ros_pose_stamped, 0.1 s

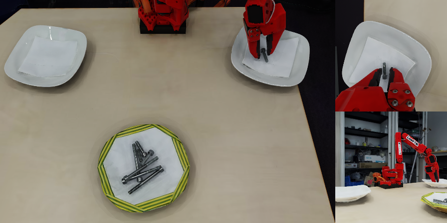R 97 189 26, 15 32 -94, 9 -95 -31, 12. Camera 460 10 457, -47 0 -88, 0 100 0
pose: {position: {x: 0.0972, y: 0.1894, z: 0.0259}, orientation: {x: -0.984, y: -0.030, z: -0.080, w: 0.158}}
gripper: {position: 0.0124}

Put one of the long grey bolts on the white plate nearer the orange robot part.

pose: {position: {x: 0.1022, y: 0.1787, z: 0.0556}, orientation: {x: -0.987, y: -0.029, z: -0.071, w: 0.139}}
gripper: {position: 0.0116}
